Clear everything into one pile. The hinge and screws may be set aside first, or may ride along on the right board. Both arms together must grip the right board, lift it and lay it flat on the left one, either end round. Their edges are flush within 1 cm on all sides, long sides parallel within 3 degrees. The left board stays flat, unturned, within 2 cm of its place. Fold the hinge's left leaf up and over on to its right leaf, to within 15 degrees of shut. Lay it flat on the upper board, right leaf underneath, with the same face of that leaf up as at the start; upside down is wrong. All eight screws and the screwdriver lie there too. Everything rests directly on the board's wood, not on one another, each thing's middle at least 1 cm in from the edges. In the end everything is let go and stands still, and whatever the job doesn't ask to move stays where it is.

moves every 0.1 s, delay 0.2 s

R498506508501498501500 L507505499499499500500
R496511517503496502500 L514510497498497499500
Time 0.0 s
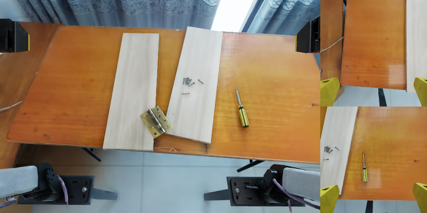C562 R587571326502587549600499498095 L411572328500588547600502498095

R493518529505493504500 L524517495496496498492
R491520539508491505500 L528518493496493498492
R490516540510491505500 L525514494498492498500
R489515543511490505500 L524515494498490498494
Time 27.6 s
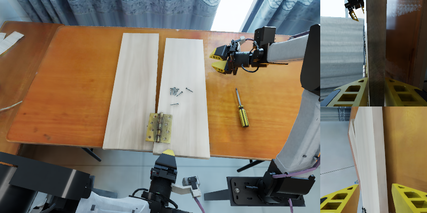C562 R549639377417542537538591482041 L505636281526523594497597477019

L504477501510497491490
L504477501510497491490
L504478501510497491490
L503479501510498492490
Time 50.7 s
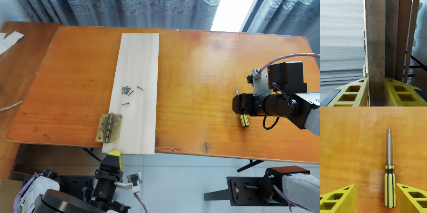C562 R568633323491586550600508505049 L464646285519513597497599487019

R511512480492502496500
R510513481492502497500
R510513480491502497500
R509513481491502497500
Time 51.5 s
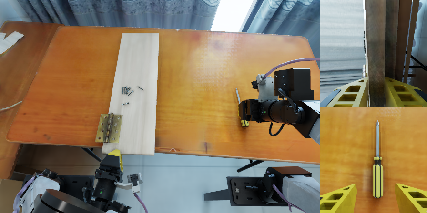C562 R572633319496587550600501506049 L464646285519513597497599487019

R502511488492503501500
R502511488492503501500
R502510489493502501500
R501508492494502501500
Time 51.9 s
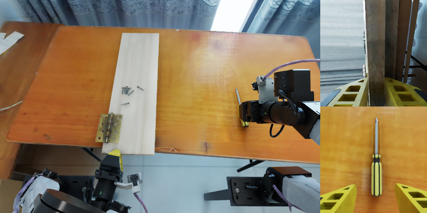C562 R573634317497588548600500505049 L464646285519514597497599487019

R500506495496502501500
R499503498
hold
hold
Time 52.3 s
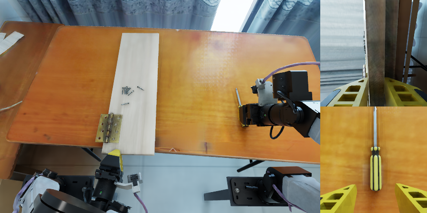C562 R573636315498590544600501504049 L464646285519514597497599487019

hold
R500504502 L498500500500501500505
R500509504 L496500500
R501516506 L497500500
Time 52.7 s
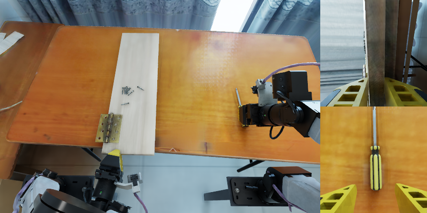C562 R573636315498590543600501503049 L464646285519514597497599487019

R500519510
R500518513504499500500 L504497499502504498500
R501515516505499500500 L505497499503504498500
R501510516506499500500 L505497499503504498515
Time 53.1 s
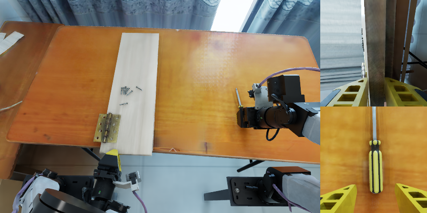C562 R573644314498592539600501503049 L462647285515516598496599484019

R501506516506499500500 L505497499503504498515
R500504515506499499500 L506497499503505498510
R499504514505499500500 L508497499503506498500
R499506512504498500500 L508498492503506498500
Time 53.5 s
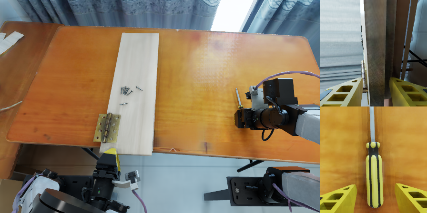C562 R574648317498591540600501502049 L461647285513517598497599484033

R500506511504499500500 L507499486502505498500
R499503509504498499500 L505500484502503499500
R499500508504498499500 L503500485
R500498508504498499500 L501502493500498499495
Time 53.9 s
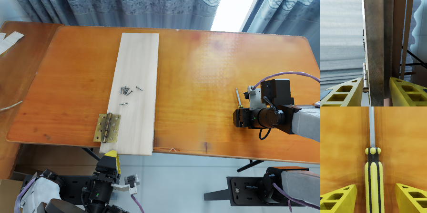C562 R574651318498591541600501502049 L462647282520514597496599487033

R500498506503499500500 L501504498500498500495
R500499505502499500495 L502505504500498500490
R499499504502499500495 L502505507500499500490
R500499503501499499490 L503504509500499500490
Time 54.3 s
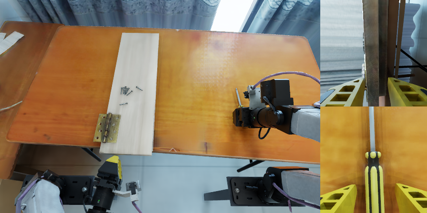C562 R574650319498590543600501502047 L463648280520513597497599487026

R500499502501499499490 L504503510500500499493
R500500501500499499490 L505502510
R500500501500499500490 L505502510
R500500500500499500490 L505502508
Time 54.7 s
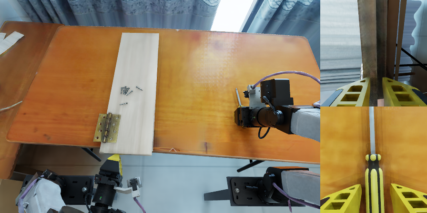C562 R574650320498590544600501502034 L463649282518513598496599488014

R500499500500499500490 L505501508498501497500
R500499501500500500490 L505501509498501497500
R500499501500500500495 L505501508498500497500
R500499500500500500495 L505502505
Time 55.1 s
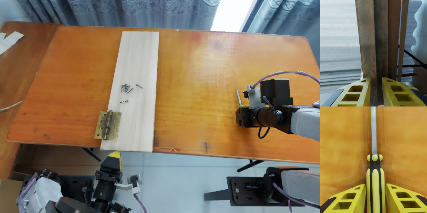C562 R574650320498590543600501503025 L463649285519514597495599487014

R500499500500500500495 L506502502
R500499501500500500505 L505501501
L505500501500501497500
L505500501500501497500
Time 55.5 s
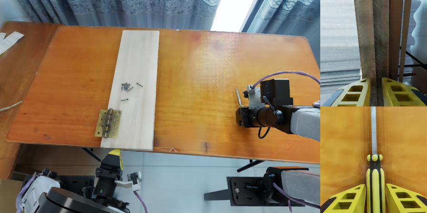C562 R574650320498590543600501503025 L463649286518514597495599486014

L504500501500500497500
L504499501500500497500
L503499500
hold
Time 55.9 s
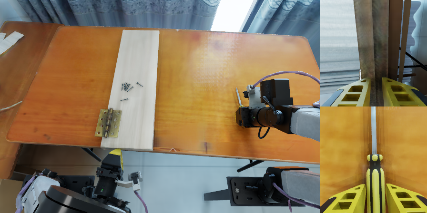C562 R574650320498590543600501503025 L464649286519514597496599486014

hold
hold
R500491501 L500499499497499497500
R500483501 L500499498495498495500
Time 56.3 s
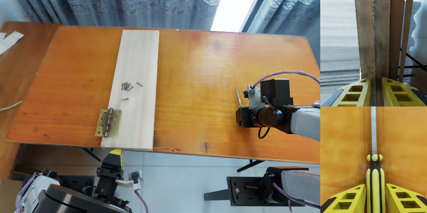C562 R574650320498590543600501503025 L464649286519514597497599486014

R499469501 L500499495489495491500
R498458502 L498501494485493490500
R488460504501501500500 L496504493482491490505
R478468506 L496506493481491491505
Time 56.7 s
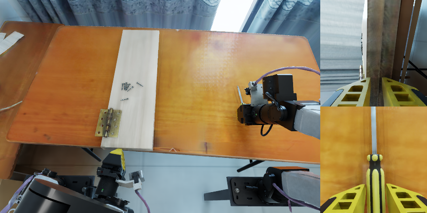C562 R574642322498590544600501503025 L465647286518519597507598480014

R477482502496503501500 L495508494484492494500
R475492505496505501500 L494508494484493494500
R473499510497507500500 L494507494483493494500
R471501512498506500500 L495506494484493494500
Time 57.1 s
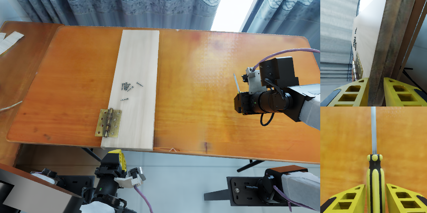C562 R566633325496589545600501506025 L466646284515531594521592466018

R470499517500507501500 L497502494483493493506
R470496521502508501500 L498500494483493493506
R471496521503507501500 L497499495484494494500
R469496521503507501500 L497496496484494495500
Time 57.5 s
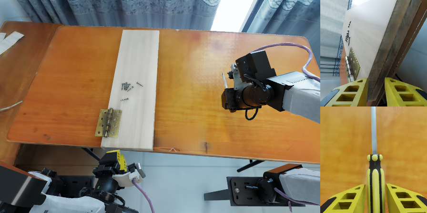C562 R555634329497591541600501506025 L466644283513543589534582455024

R468496522503507500500 L496494497483495496500
R470496522503506500500 L496494497484495497500
R469497521503506500500 L497492497484496496505
R470498520502506500500 L498493497483496496505
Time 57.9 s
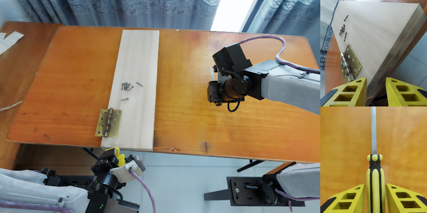C562 R543633335497591542600501505025 L467639283513555583548569447024

R472498518502506500500 L500493496484497495500
R470498519501506500500 L503491497483497494500
R469499519501506500500 L505491497482497493500
R472500517501505499500 L506491498483498493500
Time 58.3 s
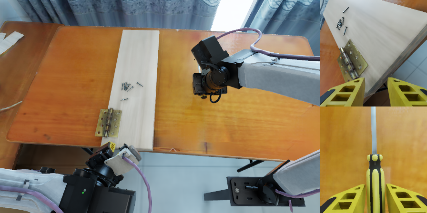C562 R533633341497590542600502503025 L465636285513564576557558442028

R471501516501505499500 L507492499483498492505
R470501516500505499500 L508492501482499491505
R472500516500505499500 L509492501484499491500
R471501516500505499500 L511491502483500489500
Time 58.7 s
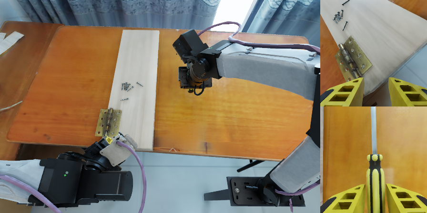C562 R521632348497590543600502502025 L464632288513573567566544440033

R471502515500505498500 L512491503482501488500
R474502514500505498500 L513491503484501488500
R472503515500504498500 L515490503484502486505
R471503515500504497500 L516490503483502485505
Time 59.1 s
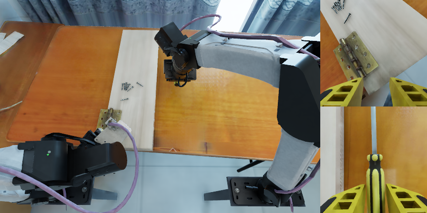C562 R509632354496590543600503501025 L462630292514580558575529441033

R474503514500504497500 L515490504485502485500
R472504514500504497500 L516489505484502483500
R472504513499504497500 L515489505484502481500
R478504511499504497500 L516489505486503483500
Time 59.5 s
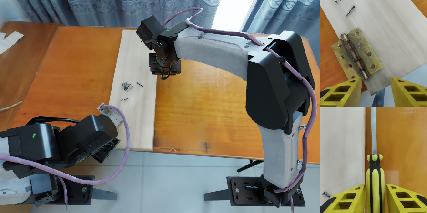C562 R498631360496590544600504501025 L460629295518587547581514443037

R481506509499504496500 L515488505486503481506
R484507507498504495500 L513489506485503479506
R485510507499504496500 L508490510483500478505
R489514504499504496500 L507492509482501477500
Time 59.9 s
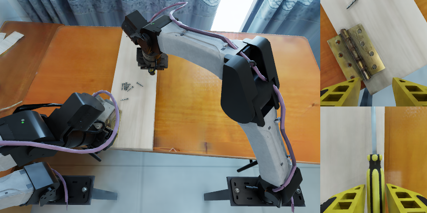C562 R489630366496590544600504500025 L457629299525590535587495451043

R498519499498504495500 L508492508482502476500
R500519499499503496500 L507492508482502475500
R502519499499503496500 L506491509483502475506
R502519500500503497500 L505490510484502474506
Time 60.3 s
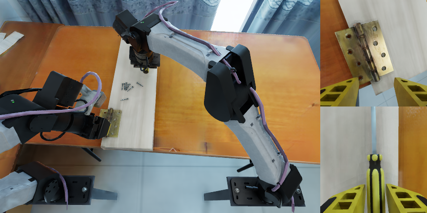C562 R485633367497590543600504499025 L452630303534591522590475464044

R502521500500503497500 L503490511485501474505
R502523500501503498500 L502491511486500474500
R502520500501503498500 L501491512487499474500
R502517500501503498500 L501492513488499475500
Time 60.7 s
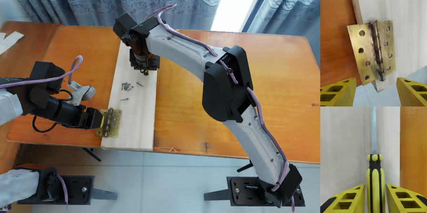C562 R485636367498591542600503498025 L446632307550586505585451482052

R500508501502502499500 L504496511491499478500
R500507501502502499500 L508500509494500481500
R501508500502502498500 L511500507498501485500
R502508500501502498500 L512500507501501488500
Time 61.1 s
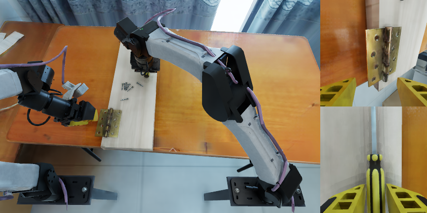C562 R485638367499591542600502498025 L442635310563578496578437496052

R501506500 L512499509503501490500
R501505500 L511500509504501491500
R501505500 L511503507503501491500
R501505500 L511504505502501492500
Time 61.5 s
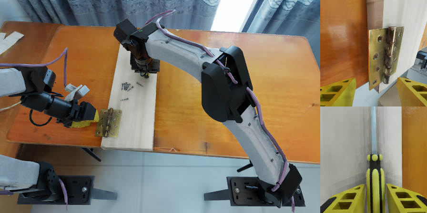C562 R485639367500590543600502497025 L443637310565576494575434496052

R501504500 L512505504502501492500
R501503499 L512503504502501492500
L511500504502500492500
L511498504502500492500
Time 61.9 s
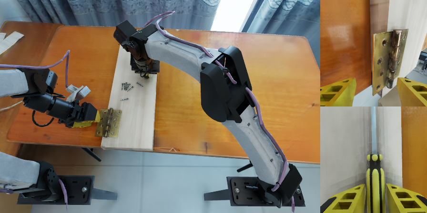C562 R485641367501590543600501496025 L443639311566575495575434496052

L511496503501500492500
L511496503501500492500
L511496503501500492500
L510496502501500493500
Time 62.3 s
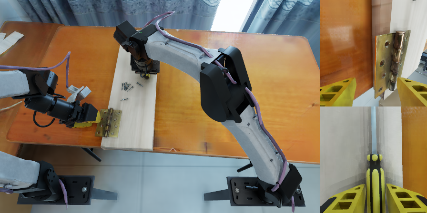C562 R485641367501590543600501496025 L443640311566575495575434496052

L508496501500501494500
L506497500500501496500
L503498500
L501498501
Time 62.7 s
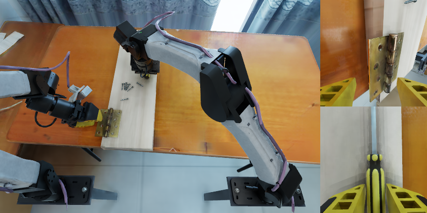C562 R485641367501590543600501496025 L445639311570571496571430496052

hold
hold
hold
R500500500500500500520 L504500500
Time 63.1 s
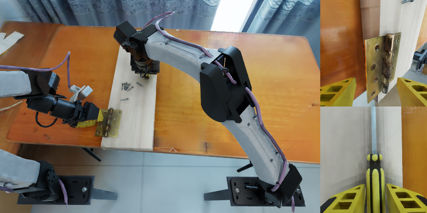C562 R485641367501590543600501496025 L445639311571570496570429495052

R500500500500500500520 L508500500
R499488498500500500512 L511501501
R498477497 L511501502501499501500
R500467495 L511501502
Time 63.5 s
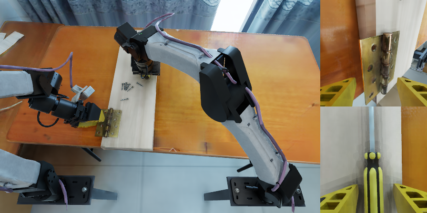C562 R486642366502591542600500496044 L447639311571570494570429494052

R501459494 L512501501
R512456490 L507499502
R522451488503500503500 L502498502
R532450487504500504500 L499497503501498500495
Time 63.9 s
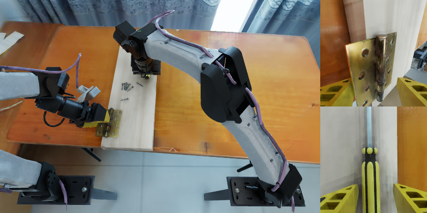C562 R487639364504592540600497497044 L451640311570571493570429493052

R534453491505500505500 L498496502501498500495
R535461495505500505500 L497495502501498500494
R522473501504499504500 L497495502
R522476499503499504500 L497494502501499500492
